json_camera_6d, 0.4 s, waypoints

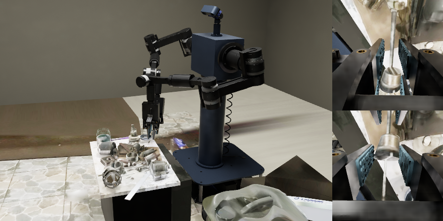R -73 125 1982, -8 100 -3, -98 -8 20, 33. L -88 150 1931, -1 94 34, -98 -8 19, 20. Camera 894, 0 -94 -34
{"right": {"position": [-0.073, 0.125, 1.982], "rotation": [-0.197, -0.046, -0.979, -0.977, -0.076, 0.200], "gripper": 0.033}, "left": {"position": [-0.088, 0.150, 1.931], "rotation": [-0.208, 0.336, -0.919, -0.978, -0.080, 0.193], "gripper": 0.020}}

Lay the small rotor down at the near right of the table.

{"right": {"position": [-0.073, 0.125, 1.982], "rotation": [-0.192, -0.045, -0.980, -0.978, -0.076, 0.195], "gripper": 0.020}, "left": {"position": [-0.087, 0.150, 1.931], "rotation": [-0.205, 0.336, -0.919, -0.979, -0.077, 0.190], "gripper": 0.035}}
